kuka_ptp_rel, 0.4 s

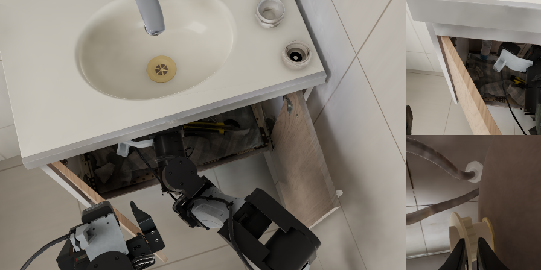R joints 36 108 44 76 36 -99, 438 50 336, 98 -3 18, -18 3 98, 11. L joints 7 40 74 -66 -4 -4, 189 176 459, 83 17 -53, 21 -98 2, 98. Camera 43 52 1245, 31 -7 -95, -22 -98 0

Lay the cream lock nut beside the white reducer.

R: PTP_REL {A1 -0.01, A2 1.83, A3 -0.32, A4 2.63, A5 0.00, A6 -0.24}
R: GRIP(10.1)
